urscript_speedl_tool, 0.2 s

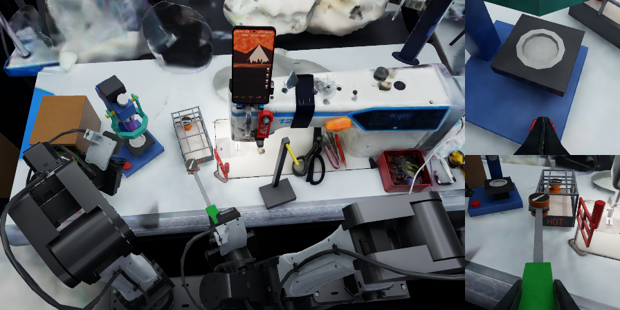R -33 735 240, -40 28 87, 91 2 41, 21. L -267 769 393, 35 64 68, 89 -1 -45, 0. Camera 826, 0 88 47, 100 0 0

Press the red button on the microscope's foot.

speedl(in_tool([0.091, -0.093, 0.099, 0.63, 0.12, -0.11]), a=5) # right
rq_move(255) # right
speedl(in_tool([0.000, 0.000, 0.000, 0.00, 0.00, 0.00]), a=5) # left
rq_move(255) # left
